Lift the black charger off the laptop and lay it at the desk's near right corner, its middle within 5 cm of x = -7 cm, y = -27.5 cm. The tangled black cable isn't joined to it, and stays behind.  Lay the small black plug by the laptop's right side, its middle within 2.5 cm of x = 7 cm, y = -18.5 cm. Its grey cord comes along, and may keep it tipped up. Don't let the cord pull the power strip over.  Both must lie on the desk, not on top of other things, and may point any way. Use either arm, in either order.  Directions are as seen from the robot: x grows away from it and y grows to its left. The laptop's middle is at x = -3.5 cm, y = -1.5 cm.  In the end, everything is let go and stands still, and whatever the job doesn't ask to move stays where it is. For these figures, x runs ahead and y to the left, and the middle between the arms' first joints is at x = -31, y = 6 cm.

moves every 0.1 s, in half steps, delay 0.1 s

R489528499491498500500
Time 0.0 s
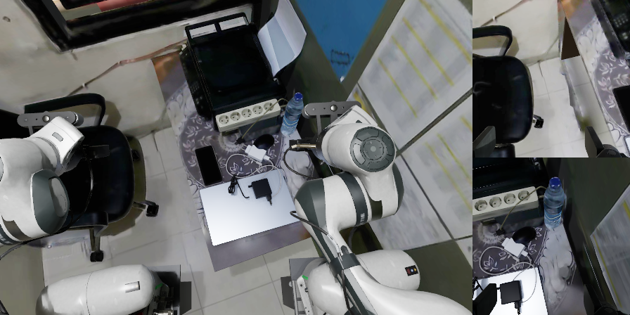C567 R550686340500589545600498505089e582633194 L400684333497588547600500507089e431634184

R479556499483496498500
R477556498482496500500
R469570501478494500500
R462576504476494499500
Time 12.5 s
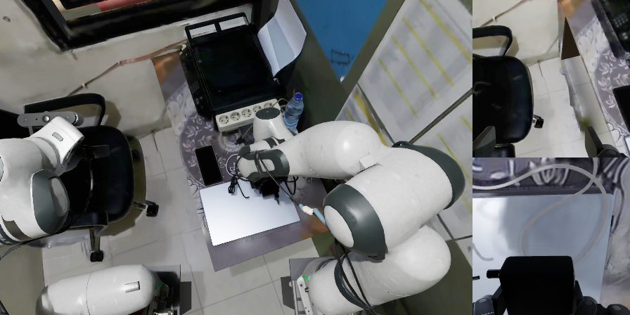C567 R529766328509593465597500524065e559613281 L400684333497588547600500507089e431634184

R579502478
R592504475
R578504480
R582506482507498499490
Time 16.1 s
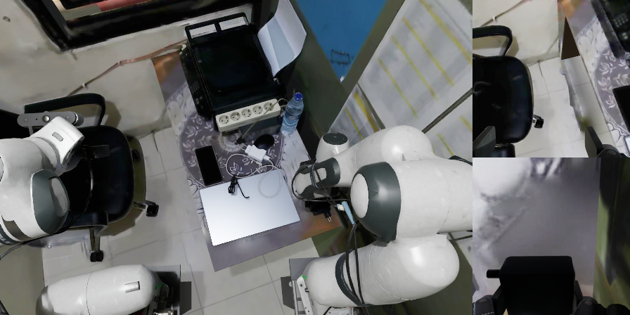C567 R575779315508594466597501525065e571612282 L400684333497588547600500507089e431634184

R504510506
R500506504
hold
hold
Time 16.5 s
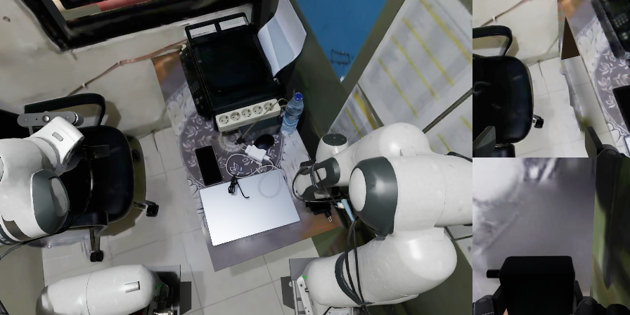C567 R576781316509594466597500525065e571613284 L400684333497588547600500507089e431634184

hold
hold
hold
R498498499
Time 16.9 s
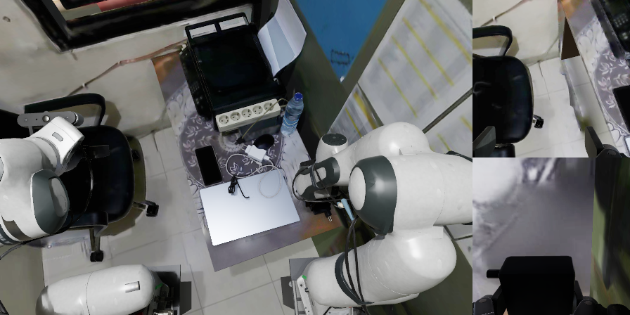C567 R576781316509594466597499524065e571614285 L400684333497588547600500507089e431634184

R498498499
R496498498
R496498498
R496498498
R496498498500498500524 L519516511493496501468
R496498498500498500524 L540530524485494504468
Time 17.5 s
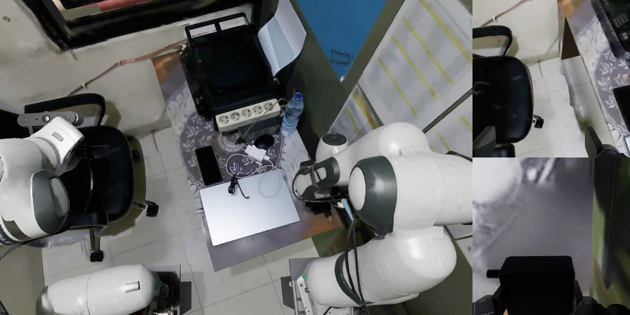C567 R576781316509594466597499524065e571614285 L400684333496588547600500507088e432632186

R496498498500500500524 L559546535478490505470
R496498498500500500516 L574552544473488505480
R496498498500500500507 L580554551472488502489
R496498498 L562540543479490501500
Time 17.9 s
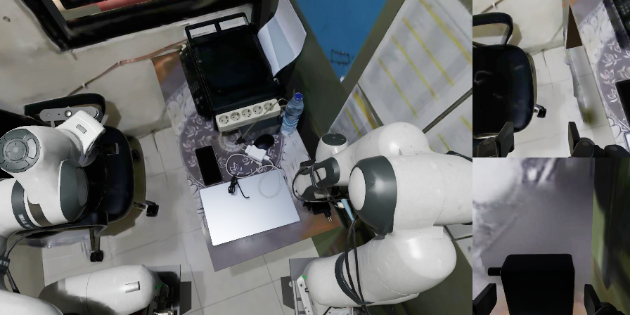C567 R576781316509594467597499524089e571613285 L408691336490593537599506511057e432627192

R496484505 L562540543480490499500
R494468508 L563542544478490500500
R494456513 L573546546475488501500
R494456508 L560538537479490501500
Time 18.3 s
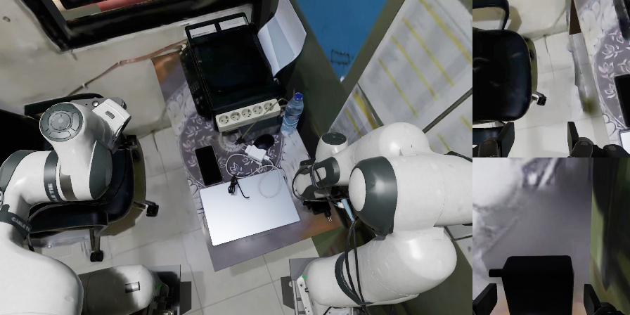C567 R575780318509594467597499525089e571613284 L415697341488595528599508514057e433619203

R491438509 L561540538479490499500
R489424510 L560542537478488500500
R486410515499500502500 L563546539477488502500
R485422513 L551536533481490502500
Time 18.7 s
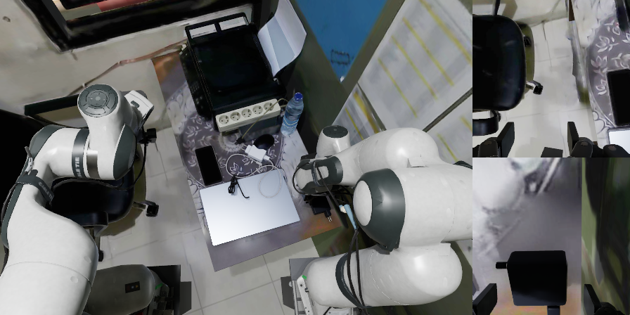C567 R576771321511594467597498525089e571610276 L427705347487598517598510518057e432613217

R483416507502500505500 L552538534484490501500
R481412502504500506500 L552540534486488502500
R479404501505500507500 L561544536485488504500
R479420497505500507500 L548536530487490505500
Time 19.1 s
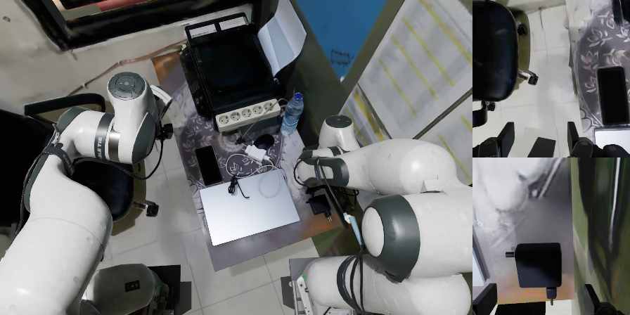C567 R575761324511595470597497524089e572608265 L436711351486599510597511521057e432609229

R478414494507498508500 L551538531489490504500
R477412491506498510500 L555540533492488503500
R477404489508498511500 L563544535495488502500
R479422488506496510500 L552534530497490501500
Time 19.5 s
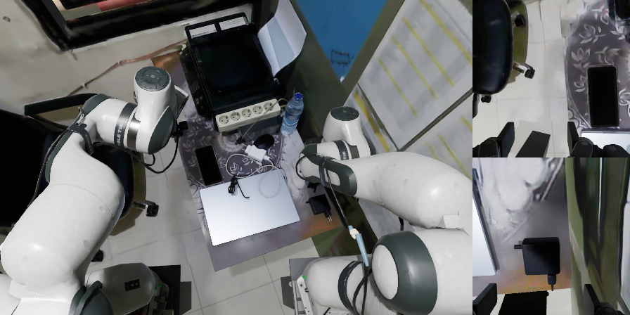C567 R574751326510596474597496523089e573607253 L443717354486599506596513525057e431608239

R479418488508496511500 L556538531500490500500
R477416487508496511500 L561540536504488500500
R477410487510494511500 L569546537507488499500
R477426487506494510500 L558538532507490499500
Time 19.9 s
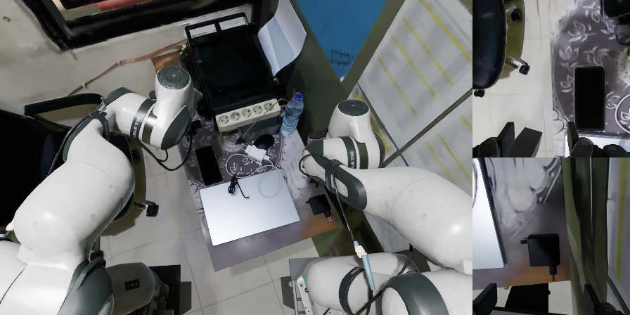C567 R573738327508598480597496522089e575608239 L454723357485599504595513530057e430608250

R478420490508494511500 L560540531509490500500
R477416491508494511500 L564540533512490499500
R477406493508494511500 L574546535514488498500
R477424493506494510500 L562536528512490499500
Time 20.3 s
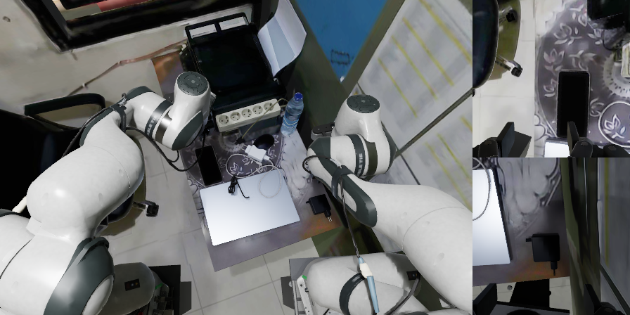C567 R573726328507599486598496522089e576611228 L463730361485599508593511535057e429609258

R477420493506492510500 L567540528512490497500
R475418492508492511500 L572542530514490498500
R474410494508492511500 L583546531516488499500
R477426493506492510500 L572538526512492497500
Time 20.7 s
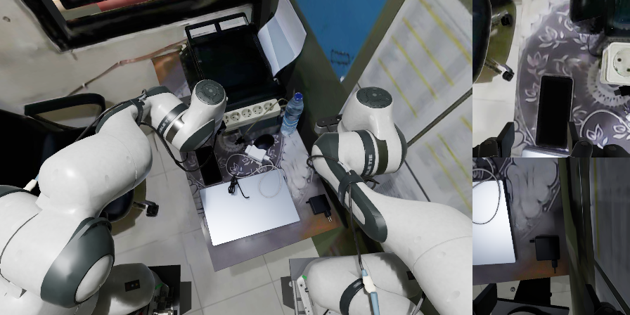C567 R572715329505600492598496521089e577614219 L471736364484598514591509540057e428611266

R477422493507492508500 L576540526512490497500
R477420493507492508500 L577542528513490495500
R474410494508492511500 L585546532517488497500
R477426493505492509500 L569540527512492497500
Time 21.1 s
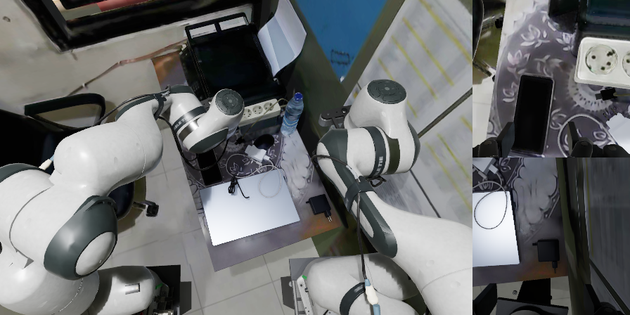C567 R571705330505600497598496521089e578617214 L481741366484597518589507544057e428614274

R477422493506492510500 L568544528512490497500
R474420494506492510500 L570546534514490498500
R473410496506492510500 L578550537516488499500
R474428494505490509500 L566540529512492499500
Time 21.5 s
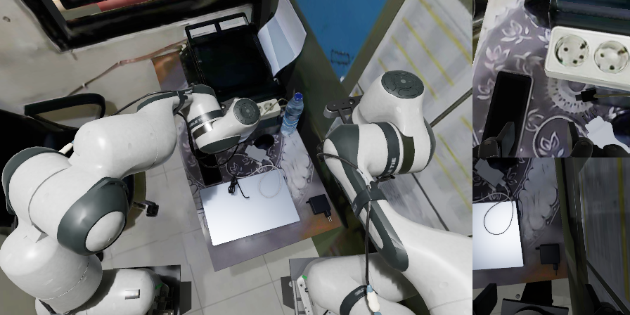C567 R570692331502600504598497521089e578620209 L492748369483596524587503549057e431619284

R474424494505490507500 L557552534511492501500
R474424494505490507500 L542556542512490503500
R474424494505490507500 L533560547513490506500
R476432495505492509500 L529556541511492505500
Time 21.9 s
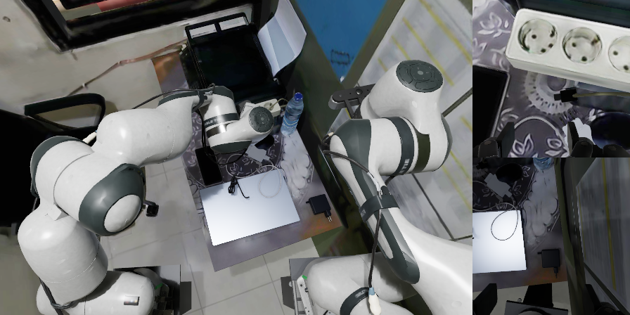C567 R569682332501600509598497521089e579622207 L499755373483594528585500552057e435625292

R477442493503492508500 L523550535509494504500
R477452491501492507500 L515540534509494504500
R477460491499490506500 L508530530508496506500
R477466491499490506500 L504524529508496506500
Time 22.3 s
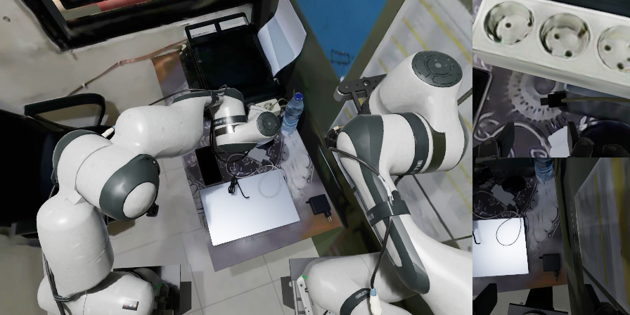C567 R568674333500599513598497520089e579622205 L502763377481593530584500554057e439631298

R477472491497490505500 L504518524506496505500
R477478491497490505500 L502512519506496505500
R478482490497492505500 L501512516506498505500
R478482490497492505500 L501512516506498505500
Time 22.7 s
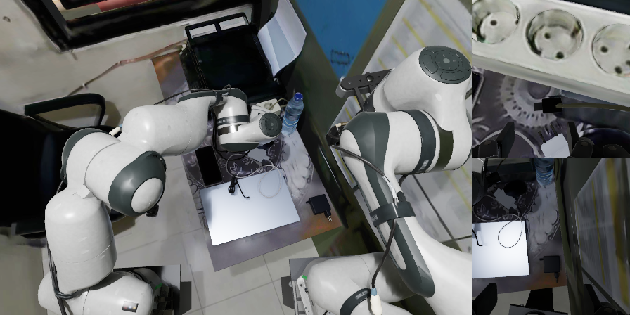C567 R568671333500599515598497521089e579623205 L503765379480593531584500555057e440634300

R478482490497492505500 L499514515506498505500
R478484490497492505500 L499512515506498505500
R478488490496492505500 L498508513505498504500
R479492488496492505500 L497502510505498504500
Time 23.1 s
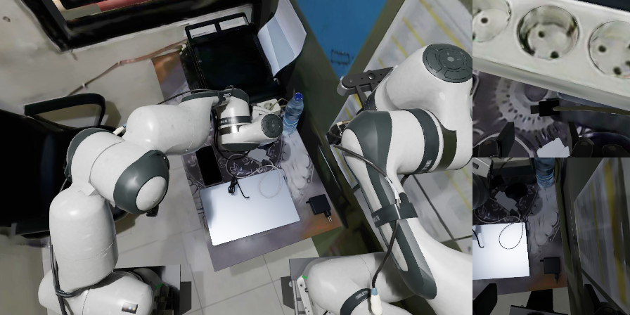C567 R568669333500599516598497521089e579623205 L504767380479593532583500555057e441635301

R479494488496492505500 L498498508
R481496489496492505500 L497498505
R481496489496492505500 L497498505
R481496489496492505500 L496498505
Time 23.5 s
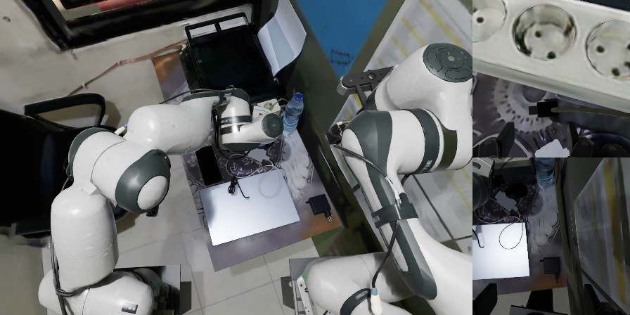C567 R568669333500599516598497521089e579623205 L504768380479592532583500555057e442636302

R481496489496492505500 L496498505
R481496489496492505500 L496498505
R484494492496492505500 L496498505
R489496495496494503500 L496498505
R496498498 L497498505
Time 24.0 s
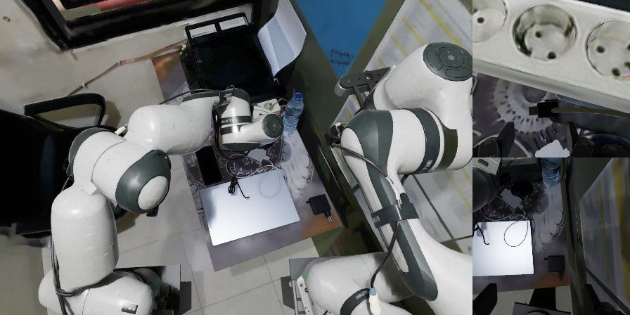C567 R565668332497599514597499523089e579623205 L503768380478592532583500556057e442636301

hold
hold
hold
hold
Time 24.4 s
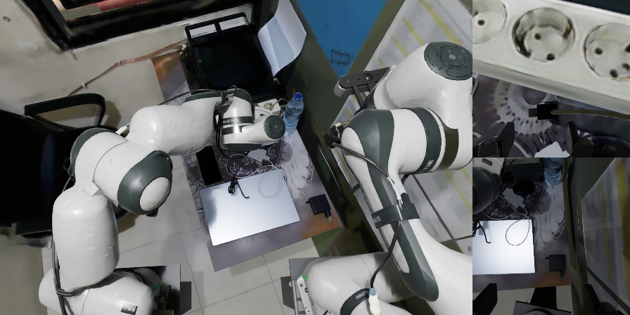C567 R565668332497599514597500524089e579623205 L503767381477592533583500556057e443636301

hold
hold
hold
hold
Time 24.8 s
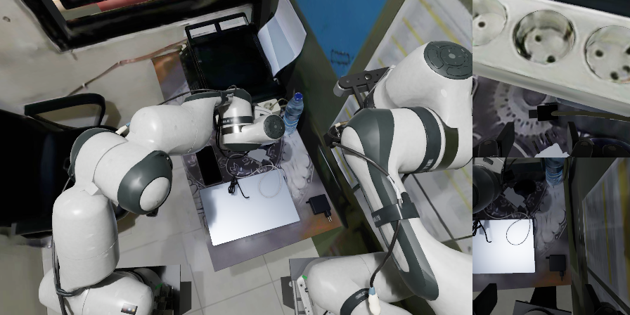C567 R565668332497599513597500524089e579622205 L503767381477591533583500556057e443636301

hold
hold
hold
hold
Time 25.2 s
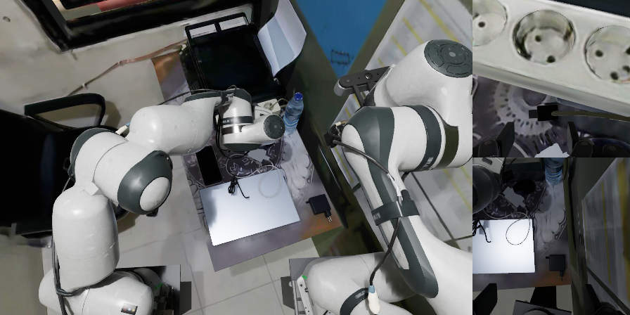C567 R565668332497599513597500524089e579622206 L503767381477591533583500556057e443636302

hold
L496516503
L491534509
L489548513501502498500
L490554515
L497550516500504496500
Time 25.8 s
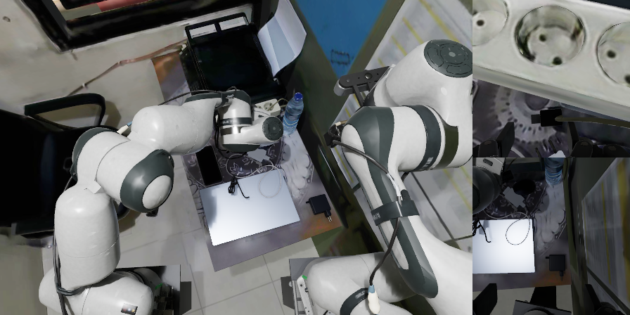C567 R565668332497599513597500524089e579622206 L501772382476591534583502556057e443638303

L503536512498504495500
L507528512498504495500
L507522512500504496500
L507520512500504496500
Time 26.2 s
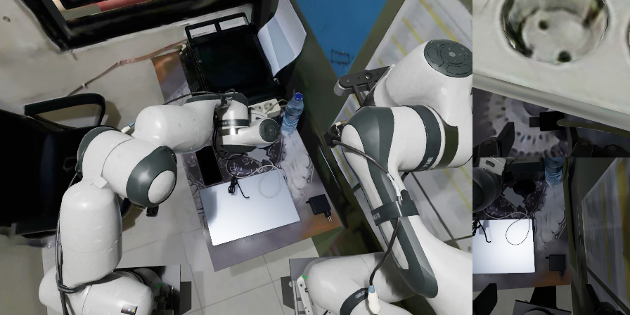C567 R565668332497599513597500524089e579622206 L499777383476591533583502556057e443641305

L506520510500504496500
L507516508501504494500
L507516508501504494500
L505518507500502496500
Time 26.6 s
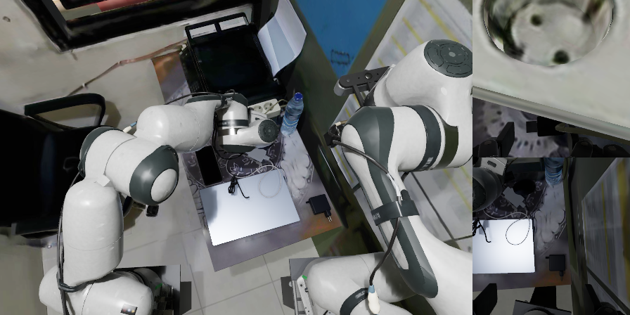C567 R565668332497599513597500524089e579622206 L499779384476591534584502555057e444643306

L505516507
L509512504
L509508504501502494500
L510504503501502494500
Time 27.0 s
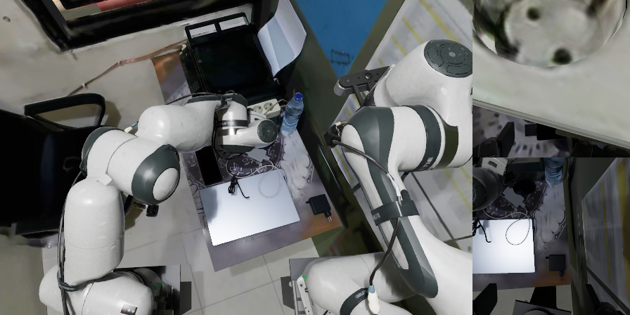C567 R565668332497599513597500524089e579622206 L499781385476591534584502555057e444644307

L508502502
L508502502
L508502502
L508502502
L508502502
L506502501
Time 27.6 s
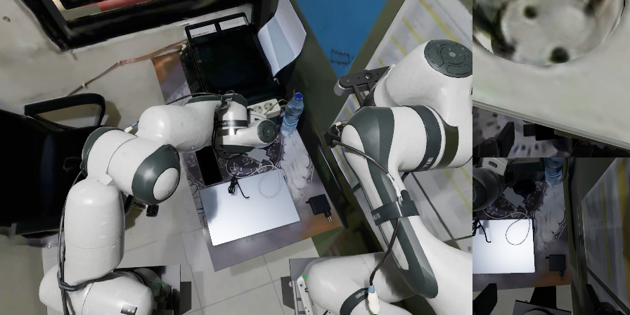C567 R565668332497599513597500524089e579622206 L499781385477591534584501554057e444644307

L504502500
hold
hold
hold
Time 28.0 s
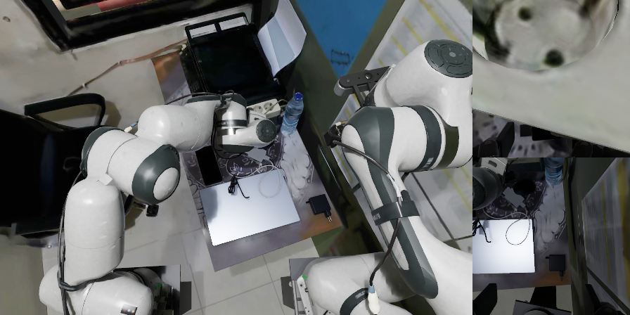C567 R565668332497599513597500524089e579622206 L500781386478591534584500554057e444644307

hold
hold
hold
hold
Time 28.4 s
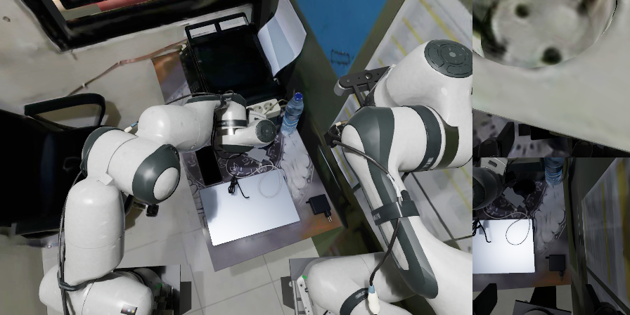C567 R565668332497599513597500524089e579622206 L500781386479591534584500554057e444644307

hold
L499500497499500502460
L498500499500500500460
L498498499500500500460
L498500499500500500460
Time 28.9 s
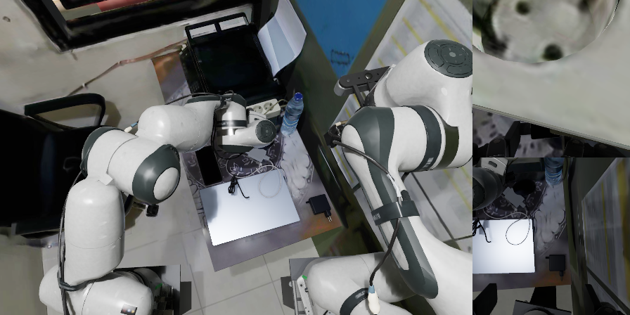C567 R565668332497599513597500524089e579622206 L500781385479591534584500554042e444644307

L498500499500500500460
L498500499500500500460
L498500499500500500460
hold
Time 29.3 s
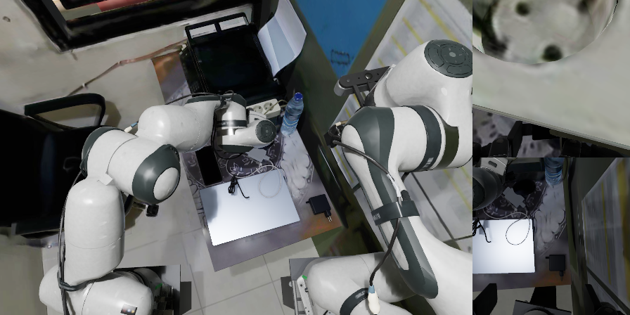C567 R565668332497599513597500524089e579622206 L500781385479591534584500554042e444644307

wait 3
L500484496
L501468494
L503444488
L505424485
L506420483
L502424481
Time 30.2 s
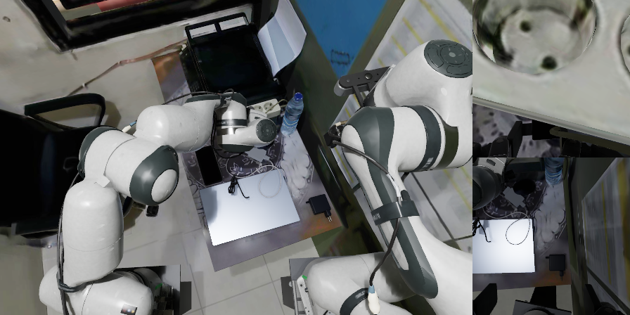C567 R565668332497599513597500524089e579622206 L502775386480591536584497554042e444641305

L496446480494500504490
L492466480493500505490
L491480482493500505490
L490486484493500505490
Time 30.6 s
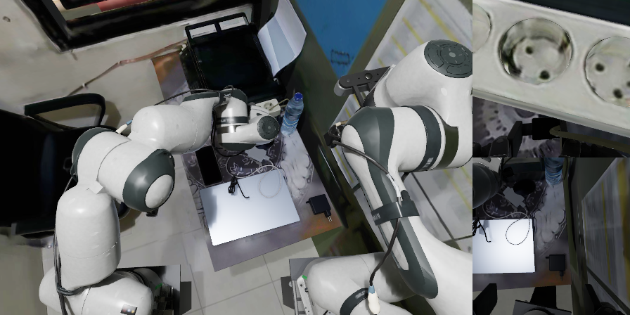C567 R565668332497599513597500524089e579622206 L502770385480591537584497554042e443637302

L492488485493500505490
L493486488494500504490
L493484488494500504490
L494484488494500504490
L494484488494500504490
L494484488494500504490
L494484488494500504490
L494484488494500504490
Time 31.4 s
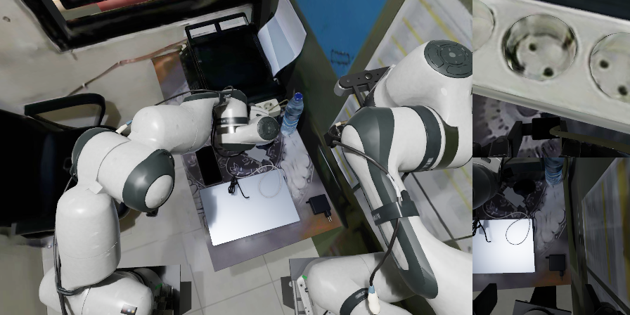C567 R565668332497599513597500524089e579622206 L502771384480591536584498554042e443637302

L493484492
L494488495
L495494497
L497498496
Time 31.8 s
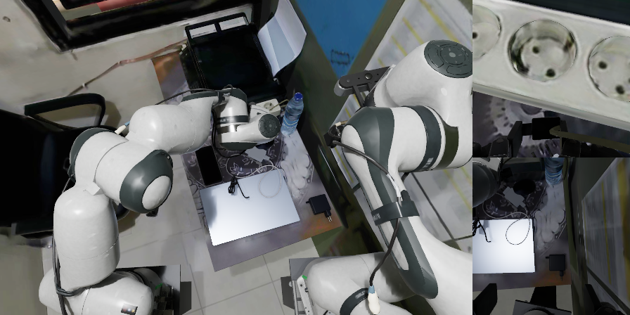C567 R565668332497599513597500524089e579622206 L501769384479591534584499553041e442636302

L497502496
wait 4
L524500483498488499490
L548500465495478497490
L572498452495470496490
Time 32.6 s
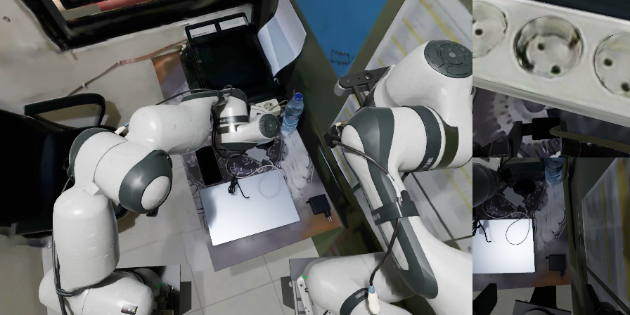C567 R565668332497599513597500524089e579622206 L502769382478592532583500555041e443636301

L589498454496466494490
L595502455498464495490
L596510457496462494490
L597516460496462494490
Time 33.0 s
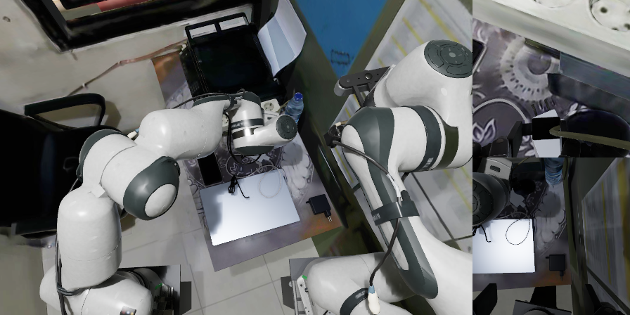C567 R565668332497599513597500524089e579622206 L513766371476594525573501569041e448637299

L596520462497460492490
L595522464497460492490
L595522464497460492490
L597520464497460492490
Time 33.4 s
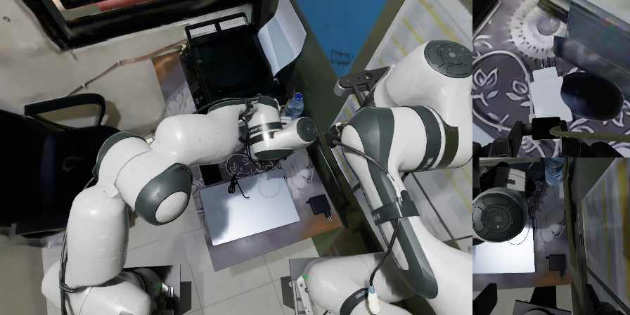C567 R565668332497599513597500524089e579622206 L525766362475595517559501580041e454640299

L598520463497460492490
L598520463497460492490
L596520462499460493490
L593530463499462493490
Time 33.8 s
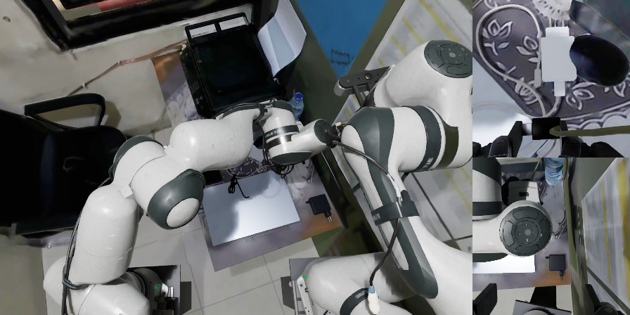C567 R565668332497599513597500524089e579622206 L538766354477597511544501590041e460644298

L586540468499464493490
L574546476500468496490
L554542488501476498490
L537548502503482499490
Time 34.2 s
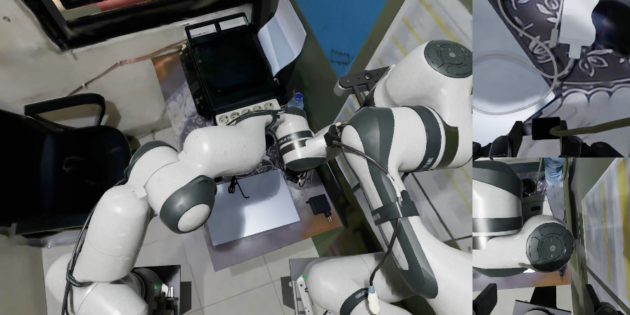C567 R565668332497599513597500524089e579622206 L548769346479598506532501595041e465648297

L523550513503488499490
L514552518502490501490
L511550519504492502490e531536495
L514548518504494500490e532534493
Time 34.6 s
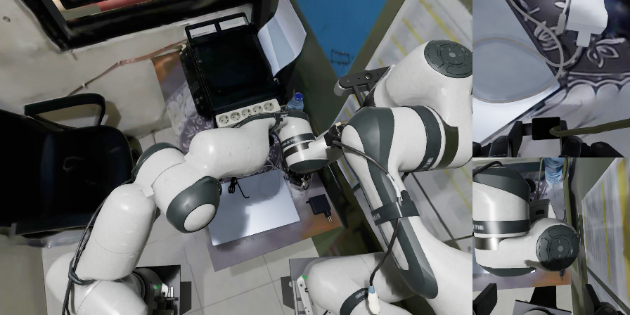C567 R565668332497599513597500524089e579622206 L549772346479598504529502596041e467651298

L516540517506496501490
L519536516505498498490
L518536518505498498490
L517540519505498498490
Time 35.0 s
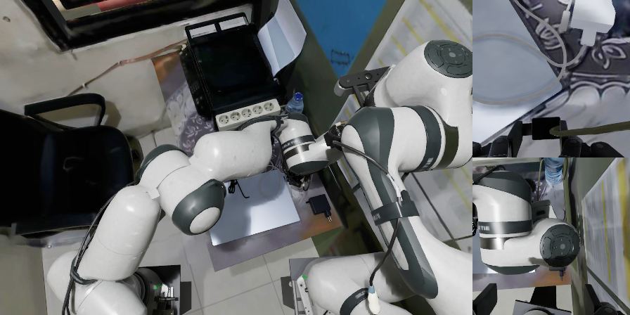C567 R565668332497599513597500524089e579622206 L549776345478597504527503596041e469653297

L516540519505498498490
L516536519506498496490
L517530519506498496490e524522492
L516526519505498498490e522520491
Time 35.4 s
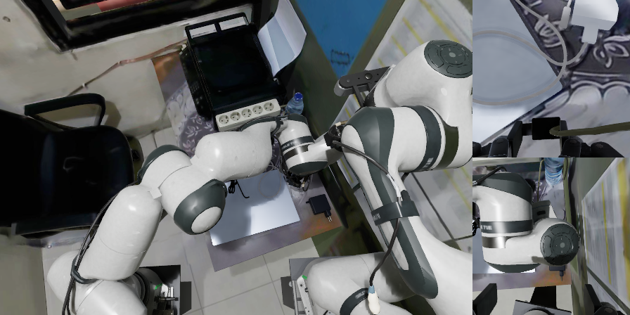C567 R565668332497599513597500524089e579622206 L549777346478597503527503596041e469654298

L514522518507500499490
L515520516507500499490
L515518516505500498490
L514518518505500498490
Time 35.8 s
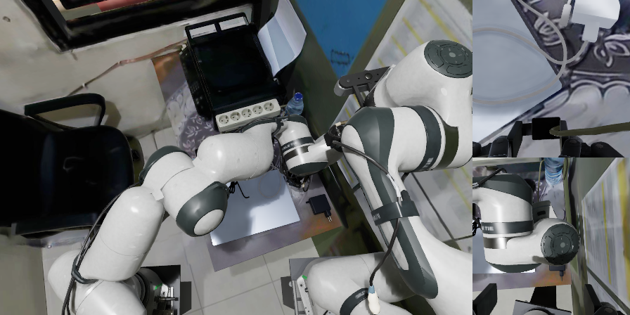C567 R565668332497599513597500524089e579622206 L549778346478597503526503596041e470654297

L513518519505500498490
L511518519505500498490
L512518517
L512520517
L512520517505500498490
L512520517505500498490
L512520517505500498490
L512520517505500498490
L512520517505500498490
L511518514
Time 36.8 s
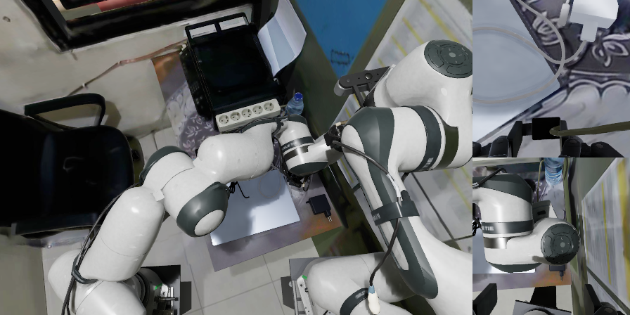C567 R565668332497599513597500524089e579622206 L550779347478598504526501596041e471654297

L509514509
L507510503
L505504503
L502500501500500500516
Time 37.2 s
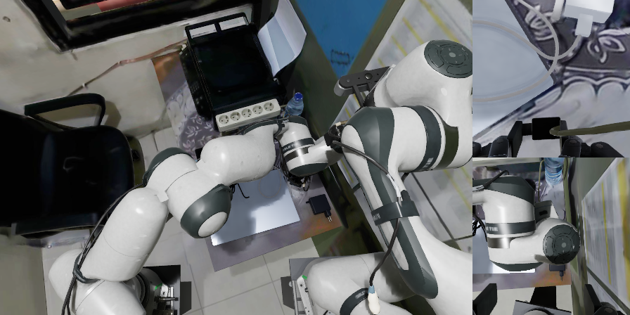C567 R565668332497599513597500524089e579622206 L551781348479598506527500596041e472656296

L501498503500500500516
L499498502500500500516
L497500501500500500509
hold
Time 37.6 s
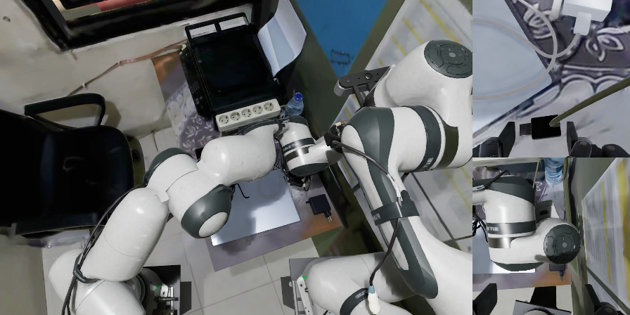C567 R565668332497599513597500524089e579622206 L551780348479598506526500596057e472656296

hold
hold
hold
hold
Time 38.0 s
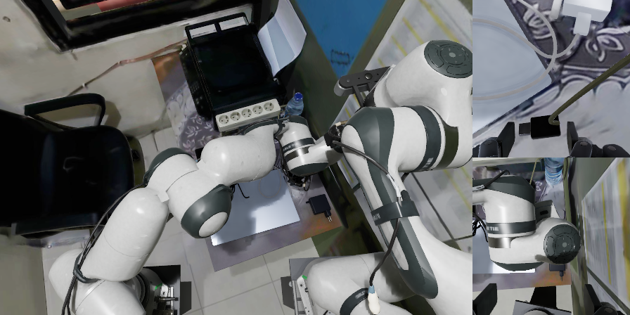C567 R565668332497599513597500524089e579622206 L551781348479598506526500596057e472655297

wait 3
L498480499499500497500
L498460499499500493500
L497430496495500487500
L492402494493500481500
L475388479492500476500
L457384468491502473500
